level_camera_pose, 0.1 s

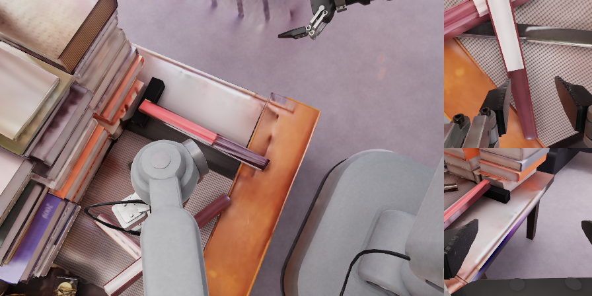R 113 775 476, -91 40 -10, -11 -1 99, 100. L -100 859 49, -4 99 -15, -53 11 84, 42. Camera 965, 0 97 23, 100 0 0
R528694369409540490489499599100 L475715262496599485447511584042

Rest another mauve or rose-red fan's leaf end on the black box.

L473715257499599485441512580042
